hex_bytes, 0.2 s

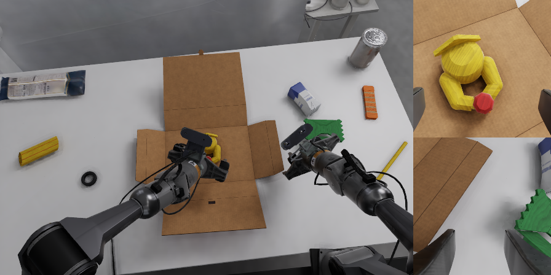R 228 778 330, -12 81 58, 79 -27 55, 43. L -25 791 319, 28 75 59, 92 -3 -40, 99. Camera 875, -3 90 43, 100 3 0

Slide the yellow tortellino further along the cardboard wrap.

7688C581980070589594F8328328208BE7B470C0D2
